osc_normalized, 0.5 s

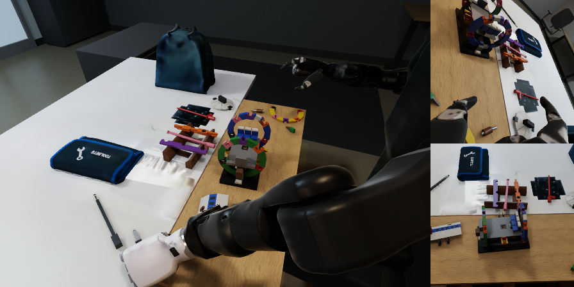R 362 -260 182, 58 68 -45, 71 -15 69, 77, tips 8 75 178, 8 170 188, -6 89 119, -24 94 123, -44 99 121. L 579 395 27, 52 -38 -77, 60 80 1, 30, tips -14 99 176, -12 153 179, 3 103 116, 23 104 115, 41 111 118. Camera 312 608 570, 28 -72 -63, -93 -36 0

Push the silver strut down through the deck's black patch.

[0.000, 0.000, 0.000, 0.000, 0.000, 0.000, -0.97, 0.000, 0.000, 0.000, 0.000, 0.000, 0.000, 0.000, 0.000, 0.000, 0.000, 0.000, 0.000, 0.000, 0.000, 0.000, 0.032, -0.022, -0.043, 0.000, 0.000, 0.000, 0.38, 0.000, 0.000, 0.000, 0.000, 0.000, 0.000, 0.000, 0.000, 0.000, 0.000, 0.000, 0.000, 0.000, 0.000, 0.000]
